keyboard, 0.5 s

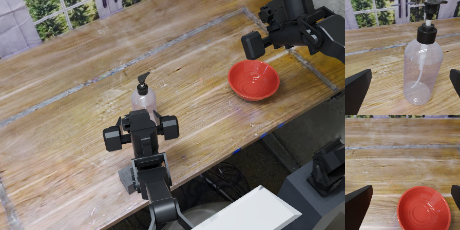R 222 739 783, -42 64 64, 84 1 54, 86. L -97 866 611, -21 30 93, 97 -1 22, 86. Camera 1021, 0 81 58, 100 1 0

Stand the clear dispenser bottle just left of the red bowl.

L> d21 f9 s7 i3 e2 j1
